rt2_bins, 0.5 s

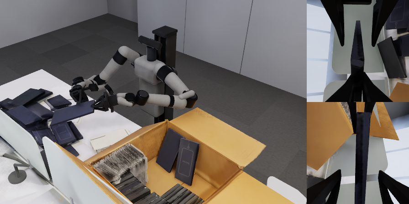R 628 69 315, 47 86 -18, 37 -1 93, 52. L 600 136 325, 71 -64 -30, -38 1 -93, 10. Base. Camera 1353 1273 1263, -60 -57 -56, -69 73 0

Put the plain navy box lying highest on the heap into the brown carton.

0 116 104 126 131 138 112 84 121 151 135 135 140 136 236 128 128 128
